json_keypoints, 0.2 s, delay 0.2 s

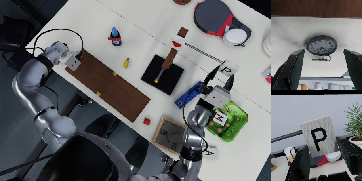R 444 -155 278, 98 9 18, 9 -100 -1, 44. L 210 435 16, -1 39 -92, -100 -1 1, 54. Camera 137 -44 833, 18 13 -98, 59 -81 0
{"right": {"points": [326.2, -165.5, 256.3, 440.8, -123.1, 278.6, 446.7, -186.7, 277.9]}, "left": {"points": [211.8, 387.9, 126.3, 172.9, 434.9, 16.5, 247.2, 435.6, 15.6]}}

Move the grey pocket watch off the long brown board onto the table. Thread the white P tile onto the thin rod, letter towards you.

{"right": {"points": [322.5, -132.5, 255.8, 436.4, -89.2, 277.8, 443.2, -150.2, 277.3]}, "left": {"points": [212.0, 387.8, 126.4, 172.6, 434.9, 16.6, 248.0, 435.5, 15.7]}}
